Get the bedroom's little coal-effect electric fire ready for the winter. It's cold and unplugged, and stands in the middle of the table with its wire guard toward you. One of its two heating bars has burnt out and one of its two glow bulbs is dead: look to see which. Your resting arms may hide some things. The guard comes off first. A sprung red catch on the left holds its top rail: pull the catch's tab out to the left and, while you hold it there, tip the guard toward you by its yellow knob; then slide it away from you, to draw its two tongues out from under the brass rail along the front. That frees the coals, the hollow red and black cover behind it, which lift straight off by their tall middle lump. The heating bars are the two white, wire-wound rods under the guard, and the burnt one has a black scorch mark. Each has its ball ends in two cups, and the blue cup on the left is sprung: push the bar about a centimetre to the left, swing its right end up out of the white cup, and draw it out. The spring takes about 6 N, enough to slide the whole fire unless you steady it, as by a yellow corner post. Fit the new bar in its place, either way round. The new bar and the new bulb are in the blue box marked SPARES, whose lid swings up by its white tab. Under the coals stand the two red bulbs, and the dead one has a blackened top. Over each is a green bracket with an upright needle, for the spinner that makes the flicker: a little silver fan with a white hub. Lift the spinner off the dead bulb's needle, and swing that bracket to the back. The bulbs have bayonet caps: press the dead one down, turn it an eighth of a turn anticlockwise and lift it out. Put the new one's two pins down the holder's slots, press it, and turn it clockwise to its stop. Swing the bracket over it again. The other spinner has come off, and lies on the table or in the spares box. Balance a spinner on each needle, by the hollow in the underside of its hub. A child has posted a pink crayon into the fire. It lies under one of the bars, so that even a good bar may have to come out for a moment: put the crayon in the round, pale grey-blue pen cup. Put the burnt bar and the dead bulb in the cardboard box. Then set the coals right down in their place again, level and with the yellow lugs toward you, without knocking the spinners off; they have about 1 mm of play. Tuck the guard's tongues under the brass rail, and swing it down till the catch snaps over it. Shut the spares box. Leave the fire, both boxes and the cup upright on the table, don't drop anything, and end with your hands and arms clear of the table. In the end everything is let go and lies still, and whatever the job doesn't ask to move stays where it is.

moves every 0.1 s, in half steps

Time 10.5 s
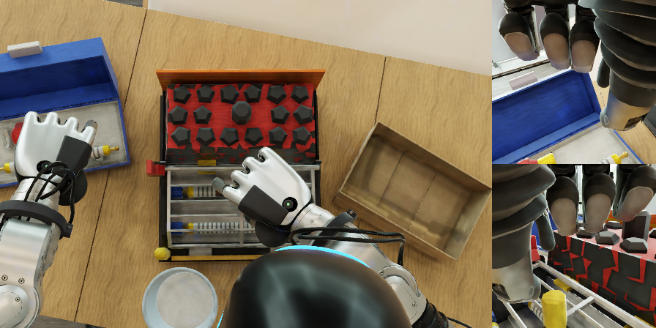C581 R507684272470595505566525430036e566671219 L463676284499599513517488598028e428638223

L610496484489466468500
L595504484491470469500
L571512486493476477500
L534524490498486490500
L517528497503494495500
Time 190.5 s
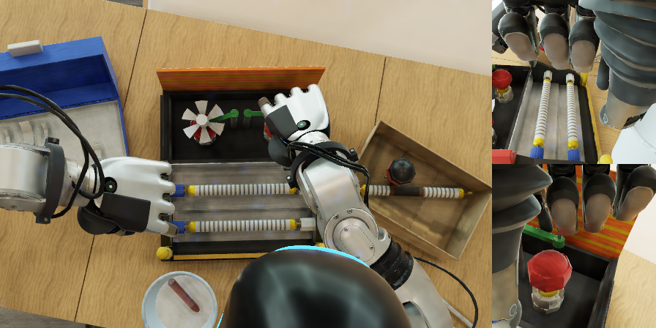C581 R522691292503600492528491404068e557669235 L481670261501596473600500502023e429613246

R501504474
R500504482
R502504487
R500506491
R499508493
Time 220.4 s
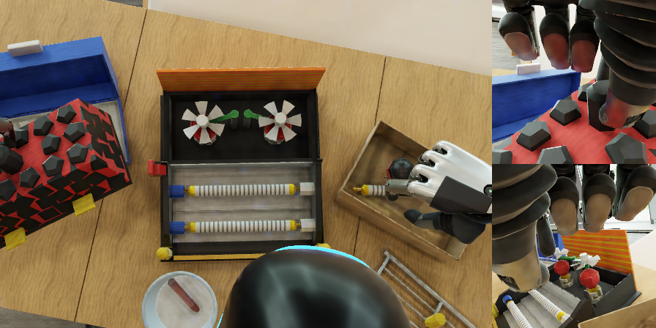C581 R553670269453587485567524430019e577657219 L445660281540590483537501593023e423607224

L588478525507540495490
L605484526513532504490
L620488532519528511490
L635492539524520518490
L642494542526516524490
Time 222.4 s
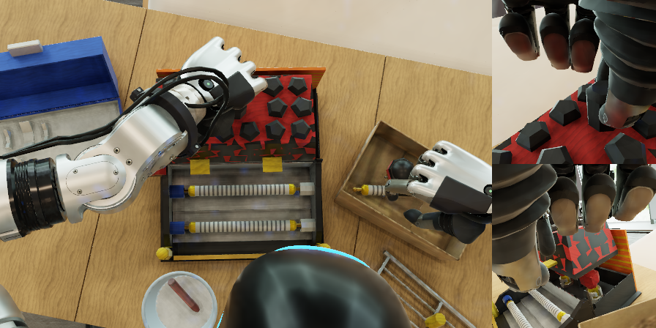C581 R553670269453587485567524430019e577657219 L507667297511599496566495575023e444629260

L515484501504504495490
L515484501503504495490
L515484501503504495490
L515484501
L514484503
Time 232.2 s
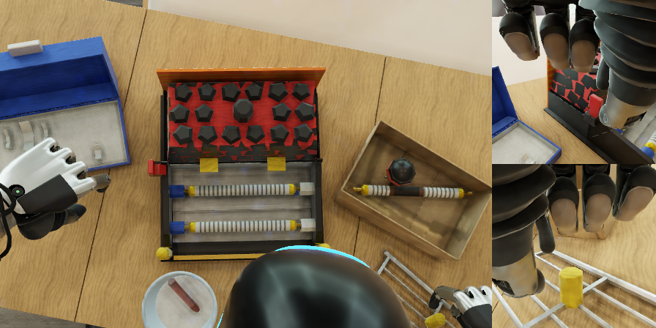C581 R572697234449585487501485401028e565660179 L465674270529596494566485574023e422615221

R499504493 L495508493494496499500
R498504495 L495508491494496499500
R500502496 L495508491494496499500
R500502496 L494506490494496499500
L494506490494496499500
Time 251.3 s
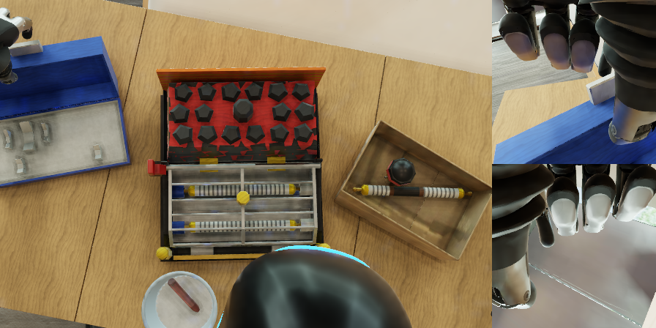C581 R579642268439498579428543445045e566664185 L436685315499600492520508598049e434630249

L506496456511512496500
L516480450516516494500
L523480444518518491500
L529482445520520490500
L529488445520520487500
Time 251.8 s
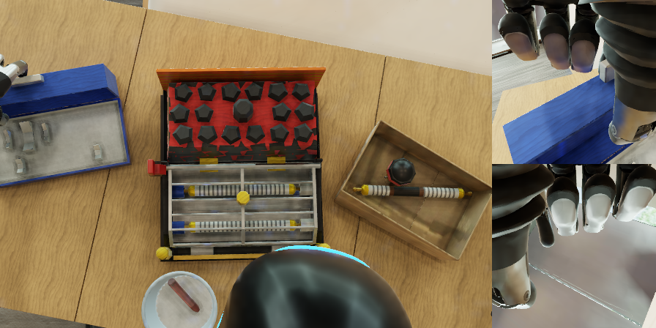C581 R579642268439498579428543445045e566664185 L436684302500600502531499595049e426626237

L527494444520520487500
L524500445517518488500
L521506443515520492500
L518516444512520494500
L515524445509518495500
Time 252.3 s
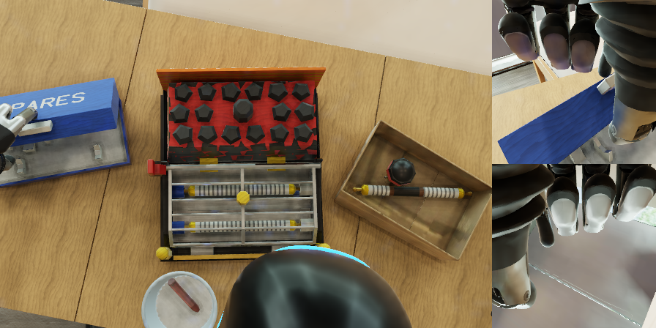C581 R579642268439498579428543445045e566664185 L439685289506599512542486590049e423623228

L513538446505518494500
L513548442503518493500
L507556445503516495500
L504560451502514496500
L500554462499510497500
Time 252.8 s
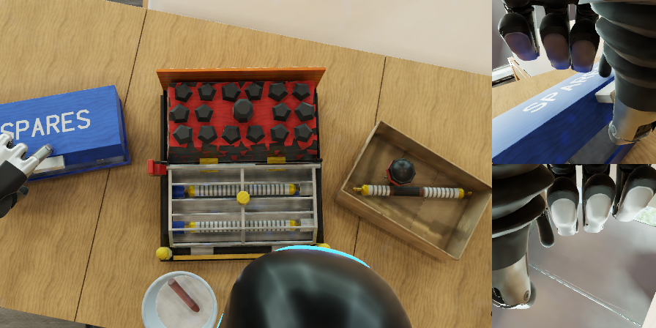C581 R579642268439498579428543445045e566664185 L441694281512598517552479583049e423628225

L499548470498508499500
L499542475496504498500
L501542476496504498500
L499530479
L497520483
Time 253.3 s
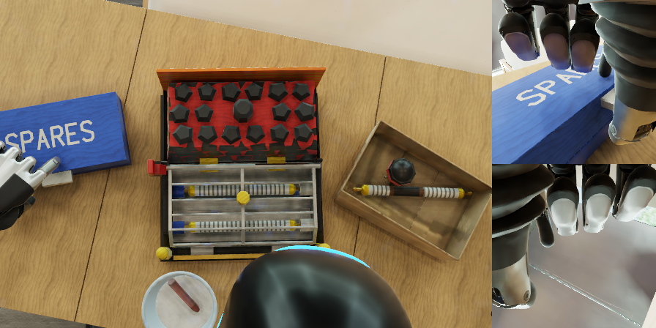C581 R579642268439498579428543445045e566664185 L441700279513597518555478581049e425633225

L501472470
L506430456
L511436468
L521462499503498493500
L513492506503496495500
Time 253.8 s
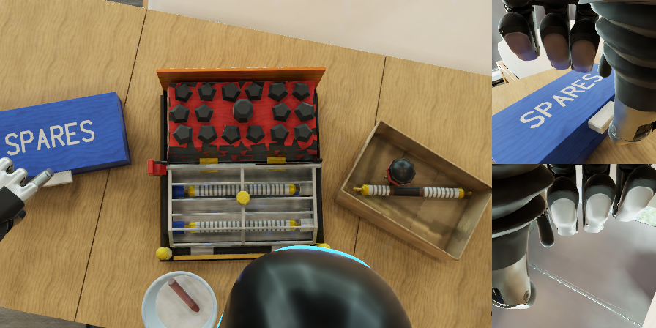C581 R579642268439498579428543445045e566664185 L442691274512598516557479580049e422624221

hold
L498504495
L498504495
L499504493
L497504492
L499504493
L499504493
L499504493
L499504493
L498504495
L496504494
L503492499495488487500
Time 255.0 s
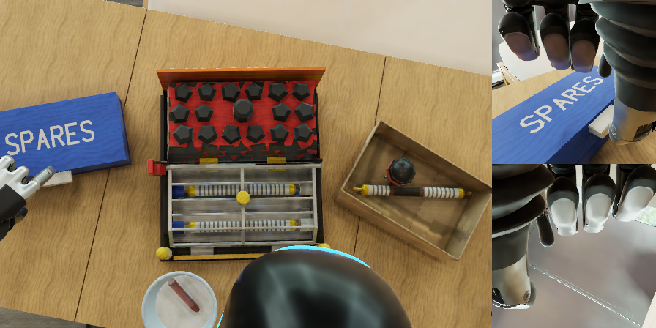C581 R579642268439498579428543445045e566664185 L442691274512598517557479580049e422624221

L507480503492478476500
L516464512490468462500
L523456516489462455500
L525448521489460450500
L525446521489460450500
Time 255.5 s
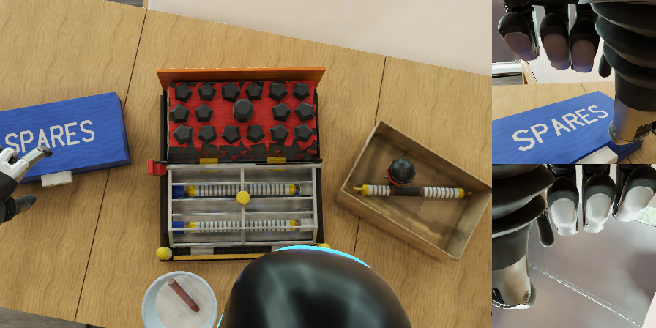C581 R579642268439498579428543445045e566664185 L445682278534593517530473591049e422621220

L522442524491464449500
L522442524492466447500
L517438524496472445500
L515434523498476444500
L510430520501482443500
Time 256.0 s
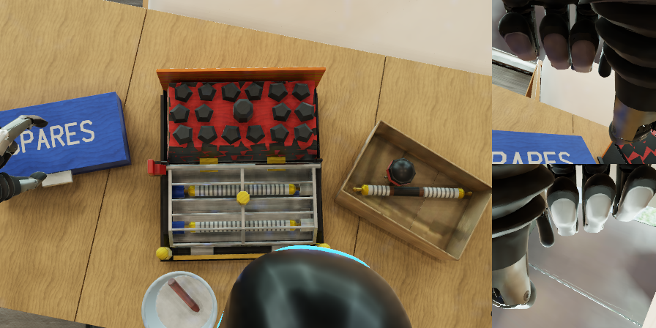C581 R579642268439498579428543445045e566664185 L449669284561576523500471596050e422620218

L506428521502484441500
L503426521506488438500
L499424520508490437500
L497422521511492436500
L495418520513492437500
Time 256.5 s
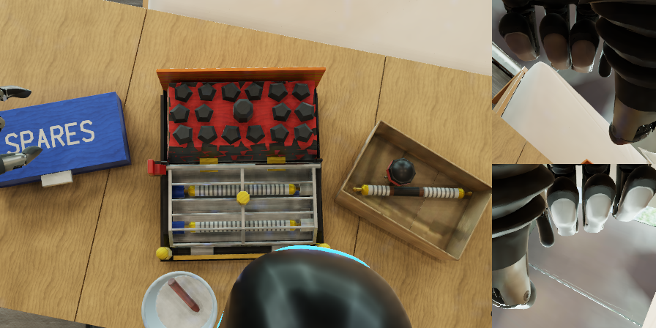C581 R579642268439498579428543445045e566664185 L451655288585543530482471594050e422623217

L493418519513492437500
L492418516513494437500
L491434514512494448500
L491450509510494461500
L491472505504496478500
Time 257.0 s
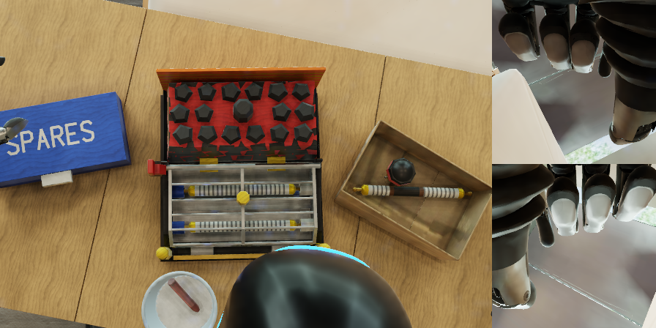C581 R579642268439498579428543445045e566664185 L450642292593508535469472591050e423627217

L494484499502498487500
L495492497501498494500
L496494498
L496496498
L495496497
L496496498
L496496498
L496496498
L495496497
L495496497
L496496498
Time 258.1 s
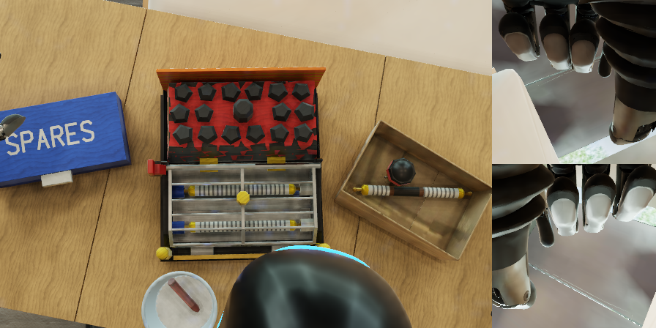C581 R579642268439498579428543445045e566664185 L450640292594505535468473591050e423627217

L496498498
L496498498
L496498498
L495500497
L495498497
L496498498
L496498498
L496498498
L495498497
L495498497
L496498498
hold
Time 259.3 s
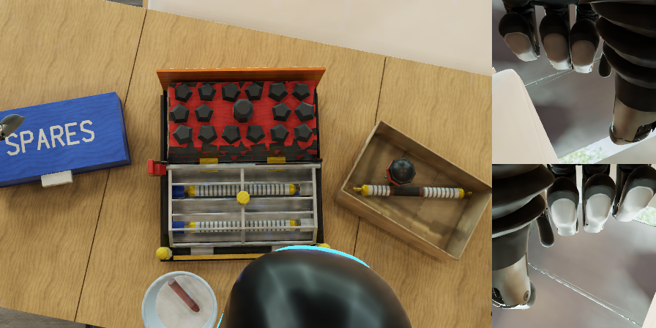C581 R579642268439498579428543445045e566664185 L450640292594505535468473591050e423627217

done
